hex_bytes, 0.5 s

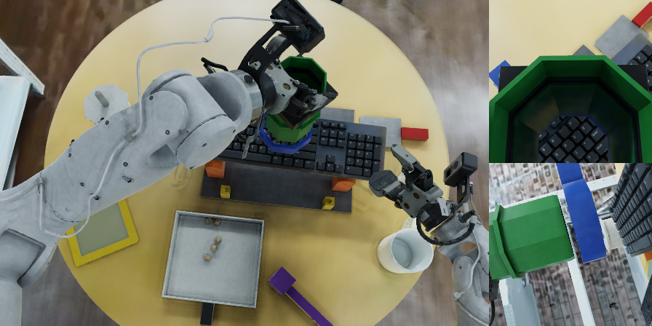R 266 703 236, -54 17 82, -8 96 -25, 89. L 100 542 331, 68 48 55, 62 1 -78, 101. Camera 918, 0 95 31, 100 0 0

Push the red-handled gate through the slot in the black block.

B138A28925968BA44343C800800800800800800822
